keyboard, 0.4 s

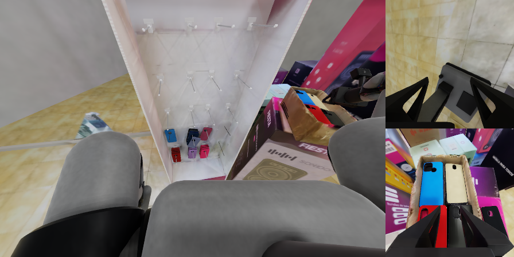R 662 287 454, 23 69 69, 94 1 -33, 42. L -297 868 -83, -15 87 -46, -31 40 86, 89. Base. Camera 446, 0 72 69, 100 0 0

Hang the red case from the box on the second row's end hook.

R> x1 B -11 13 0.0
